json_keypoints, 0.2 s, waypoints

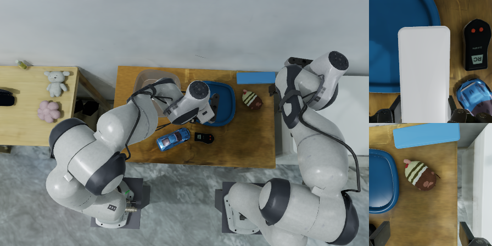R 438 -413 253, 0 14 -99, -3 -99 -14, 88. L 384 -55 118, 1 1 -100, -99 13 -1, 58. Camera 69 -19 1358, 21 0 -98, 4 -100 0
{"right": {"points": [437.8, -429.4, 371.7, 439.3, -359.6, 260.3, 436.2, -466.3, 245.5]}, "left": {"points": [382.5, -56.8, 237.7, 345.4, -50.2, 117.3, 422.7, -60.5, 118.1]}}

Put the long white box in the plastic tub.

{"right": {"points": [437.9, -429.6, 371.7, 438.9, -359.6, 260.4, 436.4, -466.3, 245.4]}, "left": {"points": [392.2, -10.5, 246.2, 373.7, -6.4, 126.2, 410.9, -14.2, 126.2]}}
